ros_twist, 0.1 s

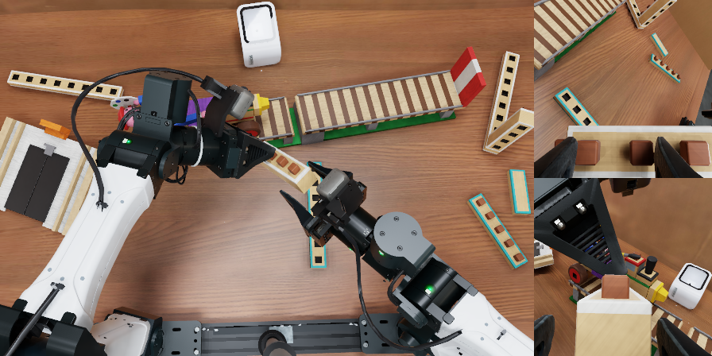R 229 -30 259, 71 69 -15, 70 -70 11, 57. L 292 31 243, 16 -84 -52, -61 -50 61, 45. Camera 22 33 910, 31 -2 -95, -3 -100 1

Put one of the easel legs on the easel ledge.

right_twist: {linear: {x: 0.024, y: 0.021, z: -0.007}, angular: {x: 0.00, y: 0.00, z: 0.00}}
right_gripper: {position: 0.058}
left_twist: {linear: {x: 0.000, y: 0.000, z: 0.000}, angular: {x: 0.00, y: 0.00, z: 0.00}}
left_gripper: {position: 0.000}
